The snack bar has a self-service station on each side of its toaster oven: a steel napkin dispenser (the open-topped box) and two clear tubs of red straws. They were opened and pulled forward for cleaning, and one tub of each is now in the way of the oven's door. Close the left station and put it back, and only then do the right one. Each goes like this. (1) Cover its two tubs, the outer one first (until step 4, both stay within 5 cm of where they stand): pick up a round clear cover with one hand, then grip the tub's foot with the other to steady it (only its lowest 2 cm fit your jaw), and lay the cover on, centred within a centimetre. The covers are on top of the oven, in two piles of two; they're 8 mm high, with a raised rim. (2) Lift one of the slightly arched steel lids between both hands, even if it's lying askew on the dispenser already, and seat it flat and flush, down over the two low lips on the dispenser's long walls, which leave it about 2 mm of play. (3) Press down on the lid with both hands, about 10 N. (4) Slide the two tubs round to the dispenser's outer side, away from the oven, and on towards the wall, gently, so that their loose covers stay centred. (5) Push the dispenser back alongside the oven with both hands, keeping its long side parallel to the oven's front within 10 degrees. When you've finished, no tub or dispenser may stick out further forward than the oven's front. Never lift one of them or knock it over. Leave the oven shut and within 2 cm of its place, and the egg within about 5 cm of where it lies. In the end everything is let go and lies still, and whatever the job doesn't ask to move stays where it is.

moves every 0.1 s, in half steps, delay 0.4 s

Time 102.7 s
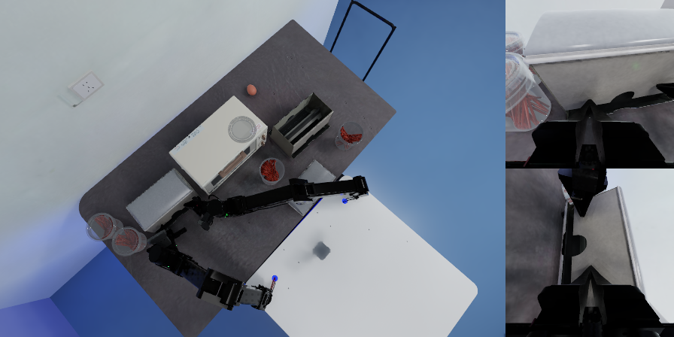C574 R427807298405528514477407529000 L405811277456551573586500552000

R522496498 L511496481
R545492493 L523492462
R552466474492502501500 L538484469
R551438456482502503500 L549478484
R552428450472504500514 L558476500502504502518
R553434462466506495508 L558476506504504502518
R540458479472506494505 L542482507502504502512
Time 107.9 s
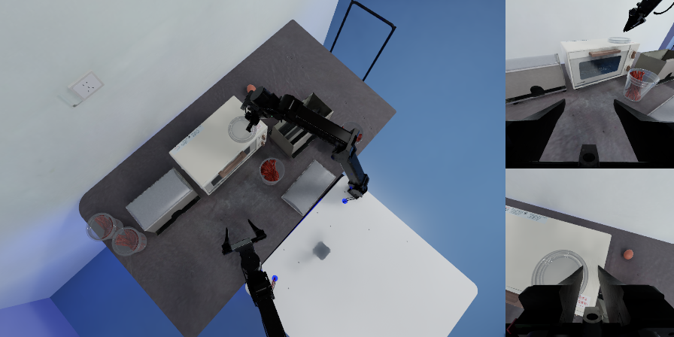C574 R493767384446578533547496588025 L485786276466533588593501536087

R490492477496492506500 L500496498
R490490477496492506500 L500496498
R491492483498494504500
R495496492
R498500496
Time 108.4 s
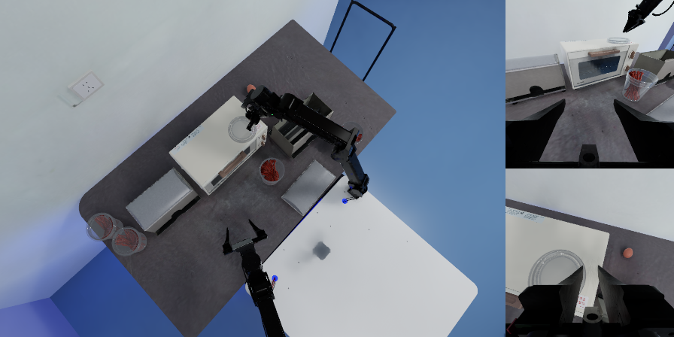C574 R494767385446578531548498588025 L485785276466532588593501536087

hold
hold
hold
R502512498
R502522496
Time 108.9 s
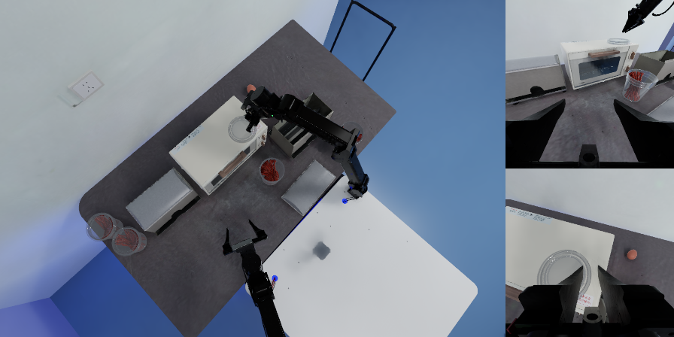C574 R493766383444578529546500589025 L485785276466532588593501536087

R502522496
R500516498
R498512500
R498512502
R498516500
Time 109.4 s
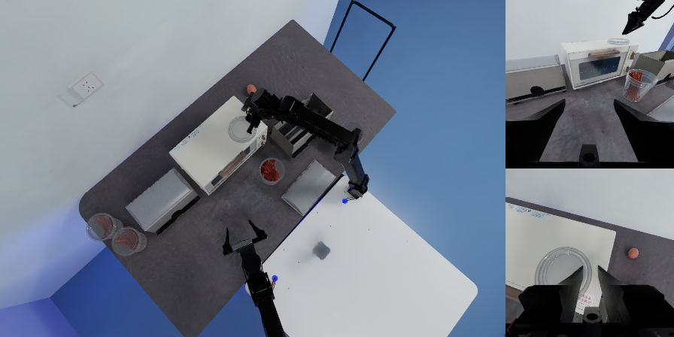C574 R493769382444578529546500589025 L485785276466532588593501536087

R500514500
R500510502
R500508500500500498475
R500508500498500498475
R502508500498500498487
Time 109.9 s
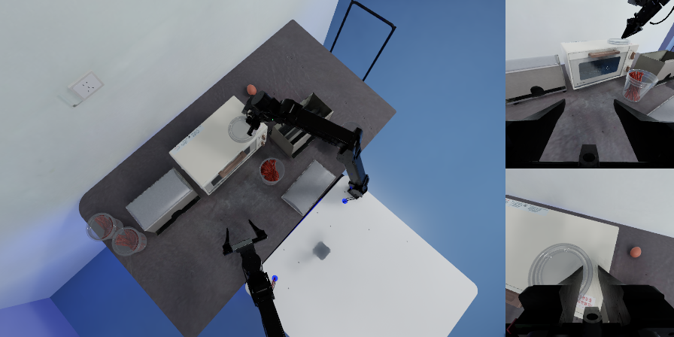C574 R493773382444577529546500589025 L485785276465532588593501536087

R504508500498500498491
R504508502500502496491
R504508502500502496491
R504508500
R502508500
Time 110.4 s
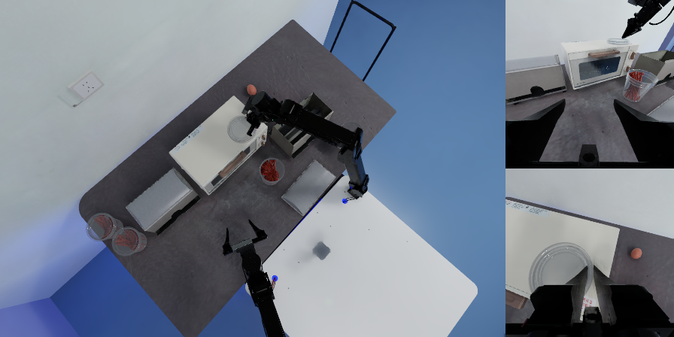C574 R493773382443577529545500589010 L485785276465532588593501536087

R502508500
R502506500
R502506500
R502506500
R502506500
R504506500
R502504500
R502504500
R502504500
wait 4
R502478500 L523504518500508500500
R502454500 L547510538498516500500
R502450500 L544508535498514500500
R512448501502498506491 L544504535500512500500
R524450502501496510491 L551504542500514498500
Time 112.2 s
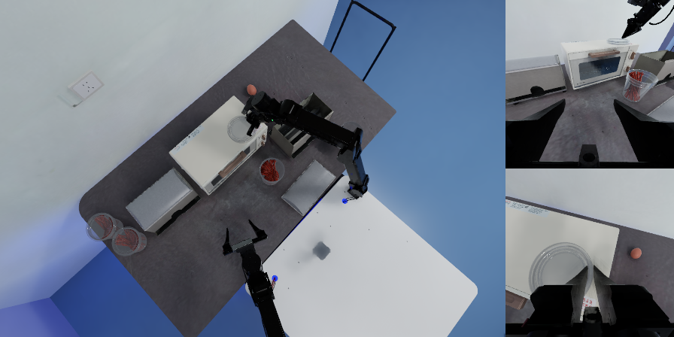C574 R493773382444578529546500589010 L487785277467532589594501535087

R526450502503496512491 L551504540500514498500
R532454504503494512491 L551502540500512500500
R538460507503494512491 L555504542500514500500
R536462507503492512491 L555504542500514500500
R538462507503492512491 L557504542500514498500
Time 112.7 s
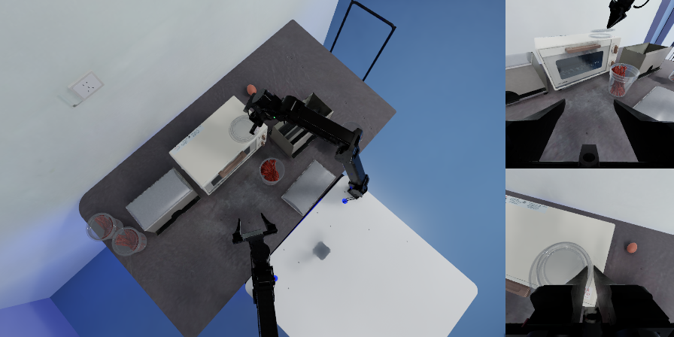C574 R499769382449581528547499588010 L499789286480536591598501521087

R542466505503492512491 L561506543502514498500
R544468505505492512491 L561508543500514500500
R546468507505492512491 L561506543500514500500
R547472510505494512491 L563506545502514500500
R548474508505492510491 L565510543502514498500
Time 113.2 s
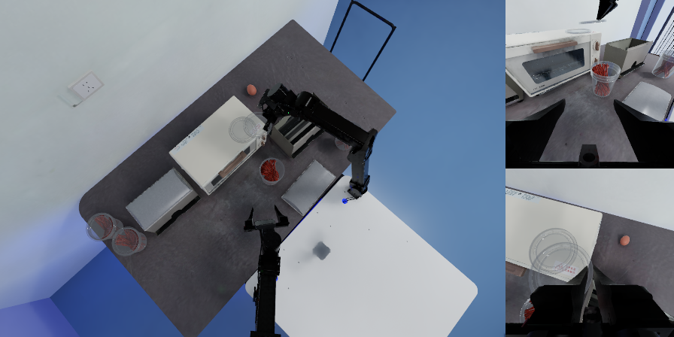C574 R512768384449582526545500589010 L513792296491539592600501509087

R524470506505492512491 L538504527502508498500
R524472504505492512491 L538504527502508498500
R538478503505492512491 L551510536500512500500
R550476506505494510491 L565514543500514500500
R527470508507494513491 L544508529500510500500
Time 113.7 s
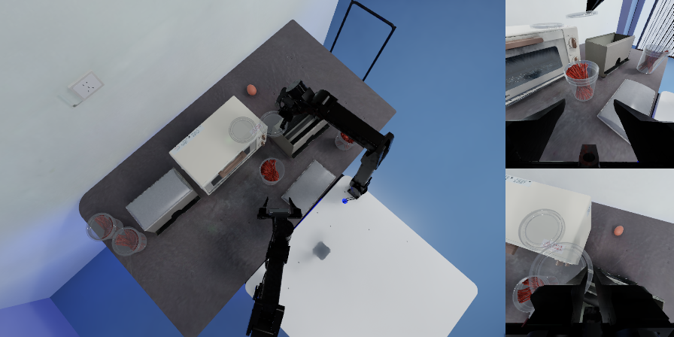C574 R526768386450583525545500589010 L527796305501541591600501498087

R526474504507492513491 L542508529502510500500
R536480501505492512491 L551512540500512500500
R550480506507494511491 L563518547500516500500
R530476504509494511491 L544512529500512500500
R528478502507492511491 L542514529502512500500
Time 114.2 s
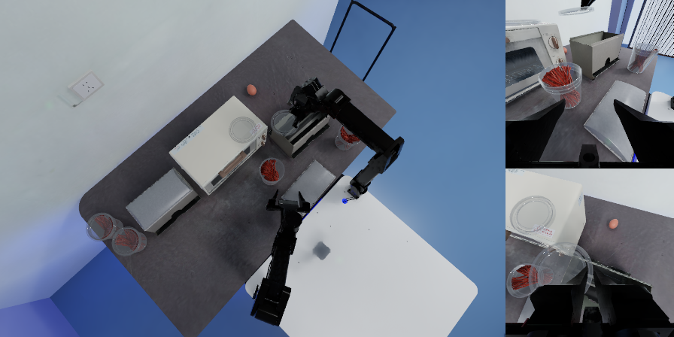C574 R537770386449583523543501590010 L537798313508541591600501491087

R538482503507492513491 L549516542502514500500
R552484506507494511491 L560520551502516500500
R530478502509492511491 L544514533500512500500
R528480500509492511491 L542516533500512500500
R538484501507492513491 L549520542502514502500
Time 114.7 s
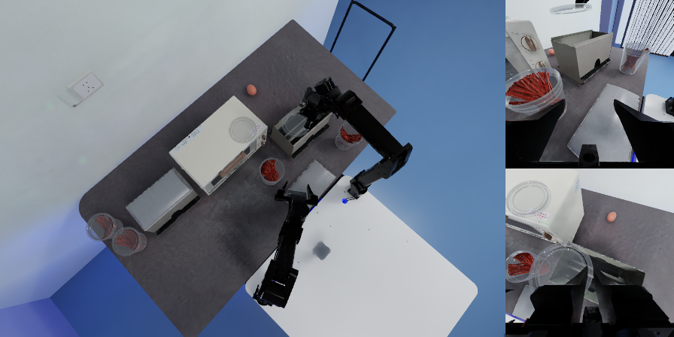C574 R550772387449583523543502590010 L548802322516541590598501482087

R552486504509494511491 L559528548502516502500
R530482502509494511491 L544520529500512502500
R528482502509492511491 L542518531500512500500
R538486503509492511491 L549522542502514500500
R552488502511494511491 L559532546500516502500
